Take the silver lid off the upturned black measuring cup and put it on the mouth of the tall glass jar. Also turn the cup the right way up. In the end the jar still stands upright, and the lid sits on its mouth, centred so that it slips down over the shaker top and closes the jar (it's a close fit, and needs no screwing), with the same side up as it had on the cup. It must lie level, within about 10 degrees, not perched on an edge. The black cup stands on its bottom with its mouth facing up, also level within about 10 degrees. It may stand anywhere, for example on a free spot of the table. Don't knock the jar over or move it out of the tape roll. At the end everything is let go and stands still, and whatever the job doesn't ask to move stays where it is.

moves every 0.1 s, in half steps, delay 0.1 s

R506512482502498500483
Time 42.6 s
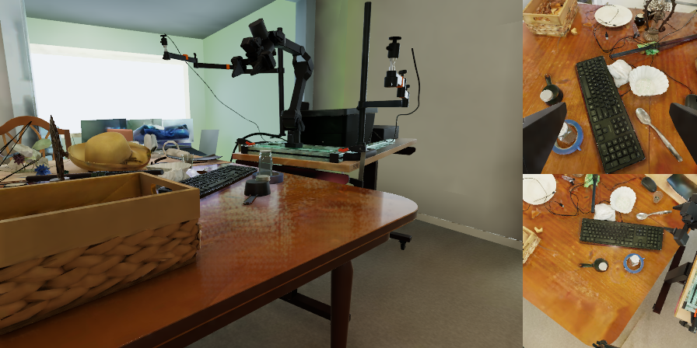C510 R482460547452563439422500563087

R512524464503496497483
R525550429507490494500
R533566404509488494506
R538580389513486493500
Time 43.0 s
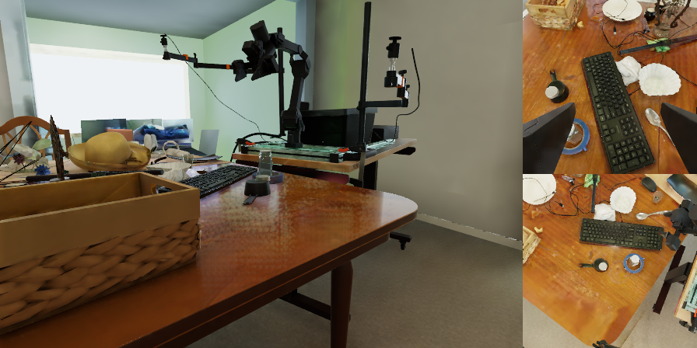C510 R486469535457567440418500558069

R537582387513484493500
R537584387513484493500
R540586388513484493500
R538588391514482491500
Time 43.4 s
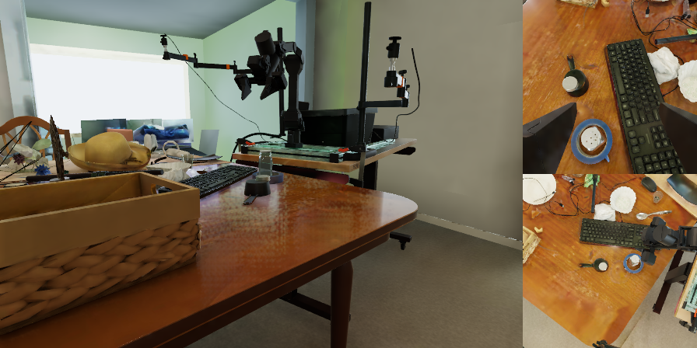C510 R494487512467575443413499549069

R537590393517480492500
R535594395519478492500
R536598399521476491500
R532594415521476493500
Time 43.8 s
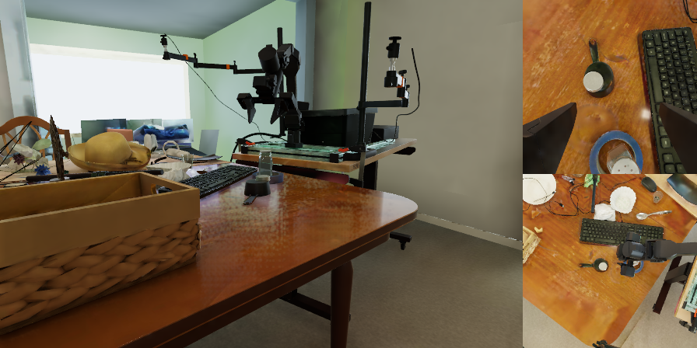C510 R501506491480584449406499535069

R526588428519478494500
R517562451514484497500
R511542469510488498500
R503518487506494499500
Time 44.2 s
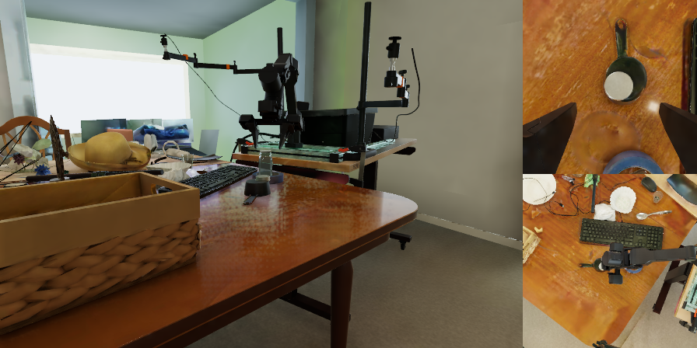C510 R505521481489590457403499524069

R503504495
hold
hold
hold
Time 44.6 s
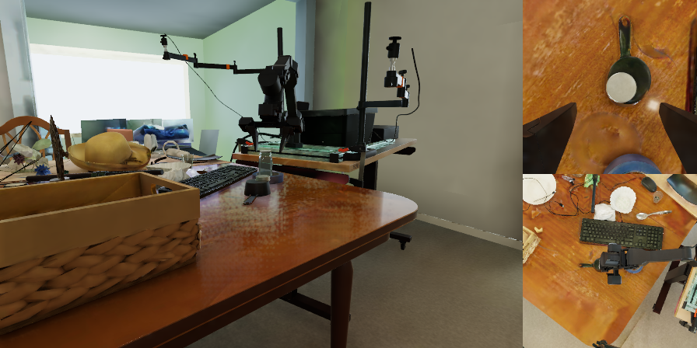C510 R505522481490590458403499523069

R493510489498500500495
R492522481498500500495
R486542475500500500492
R485556471
R488558476500502500495
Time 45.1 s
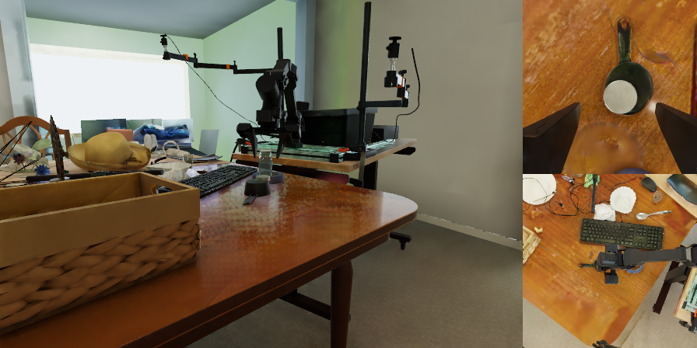C510 R503529476490590458403500523055

R490556484
R494544491
R499538496
R498524500
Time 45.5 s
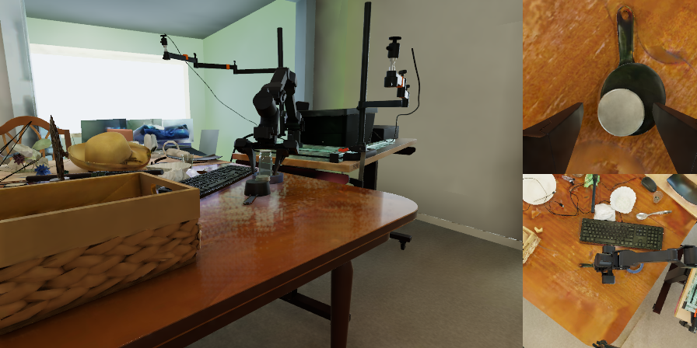C510 R502539474489590458403500523058

R500516500
R500508500500500500495
R500502500500500500495
R500502500500500500492
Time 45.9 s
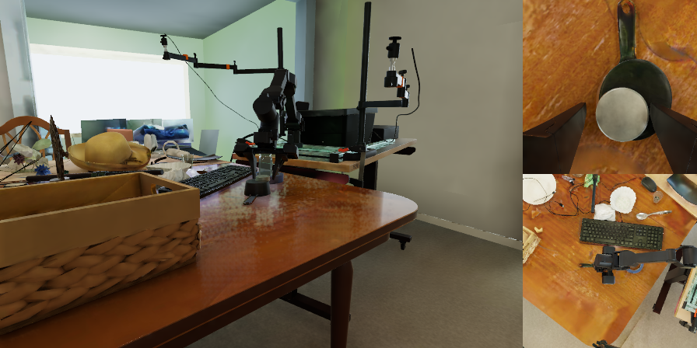C510 R502541475489590458403500523051

R498500500500502500492
R500500500500500500492
R502502500500500500492
R502500500500500500495
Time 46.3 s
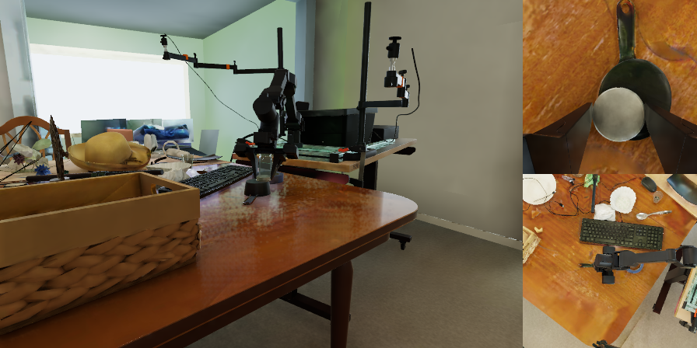C510 R502541474489590458403500524042

R500500500500500500492
R500500500500500500495
R500500500500500500495
R500500500500500500506
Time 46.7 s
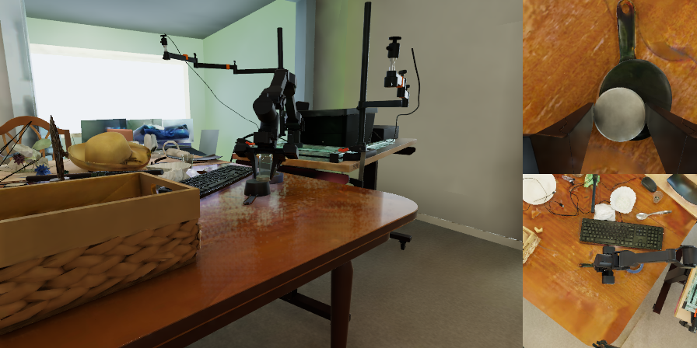C510 R502541474489590458403500524040

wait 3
R499486502
R499472502
R500444518
R500422535500502500500
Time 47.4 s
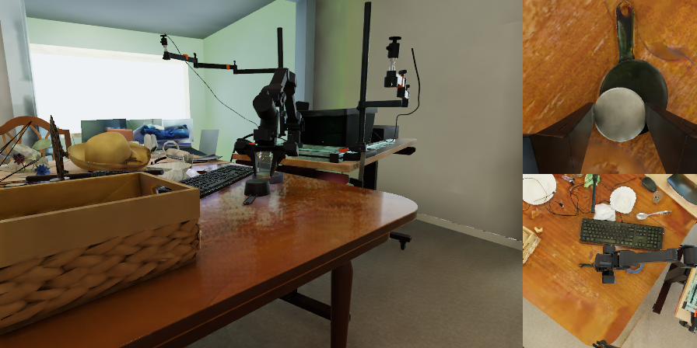C510 R502536476489590458403500524040

R498424564500504500500
R501438582500506500500
R500462597500508500500
R501474600500508500500
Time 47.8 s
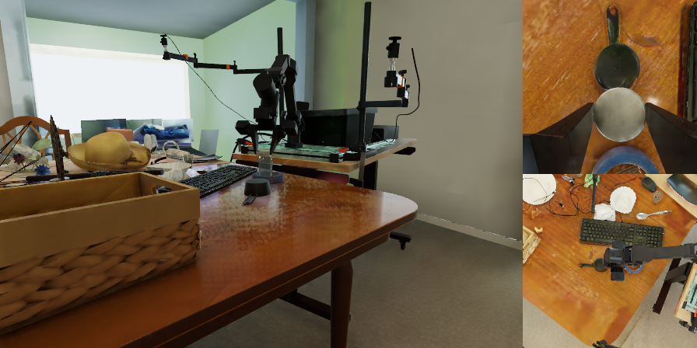C510 R502522491488590458404500527040

R499488593498506500500
R498496581
R500502553500502500500
R500502535
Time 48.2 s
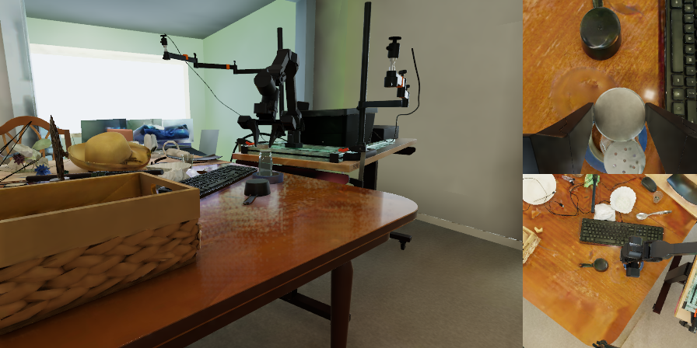C510 R502520507486590459405499531040

R500502516
R501500506
hold
hold
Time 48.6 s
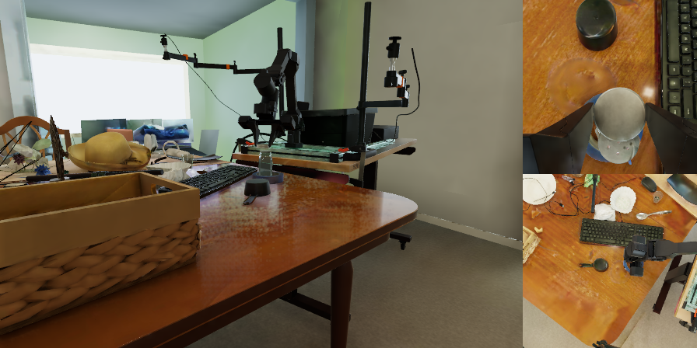C510 R502520509486590459405499531040

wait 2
R501506506508500498500
R503508512513500495500
R506510517519500494500
R507512521523500493500
R506512519518500496500
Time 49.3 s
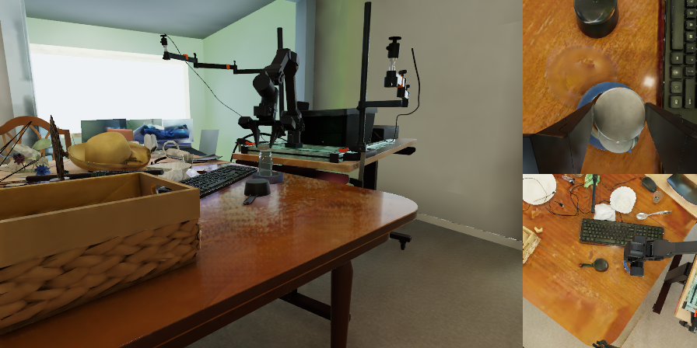C510 R503522512490595470405500531040

R506508517508500498500
R505504513
R503502512
R502500508
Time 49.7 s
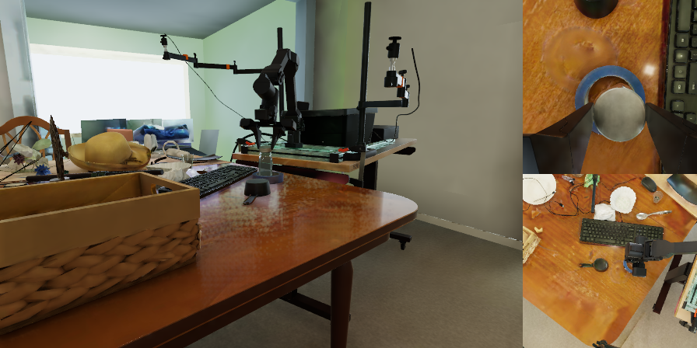C510 R504523515491596474405499531040

R502500508
R501502504490500502500
R500502502481500506500
R500502500477500507500
